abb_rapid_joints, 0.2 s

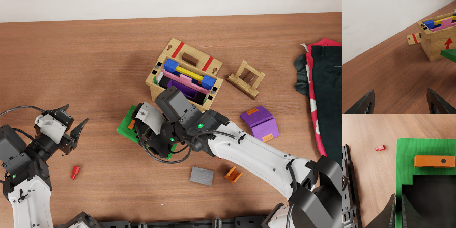R joints 44 94 63 -24 -29 -5, 232 99 153, 2 71 -70, 86 -37 -36, 6. L joints 33 66 28 -1 59 47, 302 275 182, 81 -50 -32, -57 -80 -19, 60. Camera 24 31 896, 36 -1 -93, -4 -100 0
T_ROB_R: MoveAbsJ [44.3,94.4,63.0,-23.7,-29.5,-4.6], vmax, fine, tool0;
T_ROB_R: g_MoveTo 6.2;
T_ROB_L: MoveAbsJ [33.5,65.7,27.8,-1.1,59.0,46.7], vmax, fine, tool0;
T_ROB_L: g_MoveTo 60.0;

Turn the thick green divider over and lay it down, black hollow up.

T_ROB_R: MoveAbsJ [50.4,95.6,60.5,-21.1,-18.8,-5.3], vmax, fine, tool0;
T_ROB_R: g_MoveTo 0.0;
T_ROB_L: MoveAbsJ [40.2,59.8,26.0,-13.8,57.0,52.8], vmax, fine, tool0;
T_ROB_L: g_MoveTo 60.6;
